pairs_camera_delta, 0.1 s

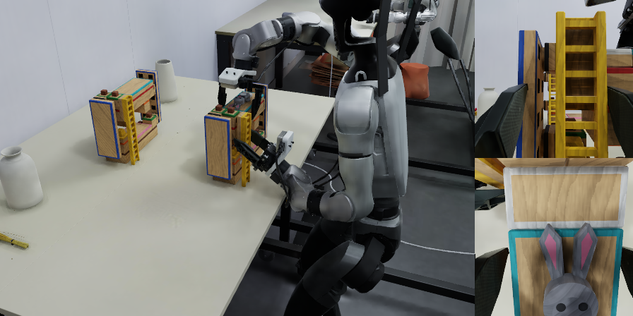R 2 -115 1178, -14 97 21, -91 -21 36, 78. L 13 -54 1109, -76 -64 2, 39 -44 81, 58. Camera 638, 0 -87 -49

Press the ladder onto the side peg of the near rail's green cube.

R: position x=-1 y=-5 z=+0 rotation rx=+0.1 ry=+0.0 rz=+0.8 grip=+3 | L: position x=+31 y=-5 z=-18 rotation rx=+2.4 ry=-0.1 rz=+2.8
